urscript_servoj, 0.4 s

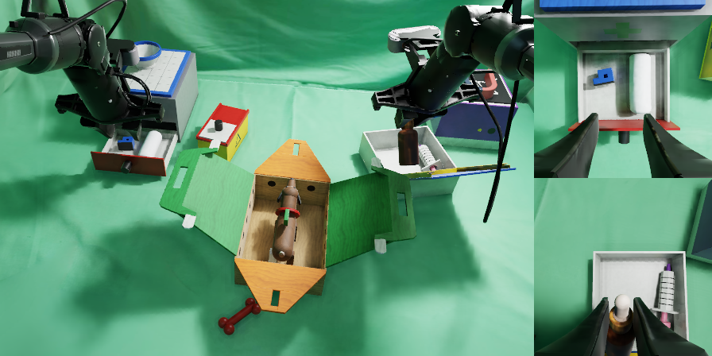R joints 12 122 -106 3 53 -6, 512 -168 126, 40 11 -91, 28 -96 0, 19. L joints -1 109 -83 2 44 -2, 459 294 91, 37 -1 -93, -1 -100 0, 39. Camera -130 16 575, 72 5 -69, 10 -99 4
servoj([0.2165, 2.1307, -1.8547, 0.0482, 0.9248, -0.0974]) # right
rq_move(205) # right
servoj([-0.0110, 1.9022, -1.4450, 0.0432, 0.7745, -0.0282]) # left
rq_move(155) # left

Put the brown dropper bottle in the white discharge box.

servoj([0.2092, 2.1665, -1.7610, 0.0613, 0.7945, -0.1172]) # right
rq_move(211) # right
rq_move(154) # left
